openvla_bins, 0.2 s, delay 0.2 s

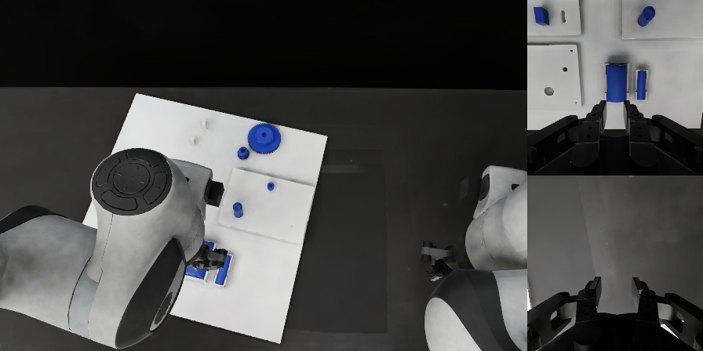R 261 137 662, 0 38 93, 97 21 -9, 36. L -114 126 725, 0 37 93, 97 24 -10, 21. Camera 822, 0 -38 -93

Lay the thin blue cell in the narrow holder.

128 128 128 128 128 128 108 128 128 128 128 128 128 63
